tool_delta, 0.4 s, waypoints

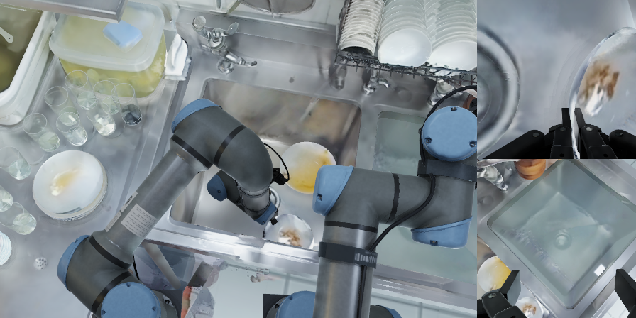R 415 837 379, 41 87 26, 54 0 -84, 88. L 121 1593 495, 38 78 -49, 47 -62 -62, 6. Camera 1632, 0 91 42, 100 0 0

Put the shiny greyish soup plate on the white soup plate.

R500500500 L500530454500499501494
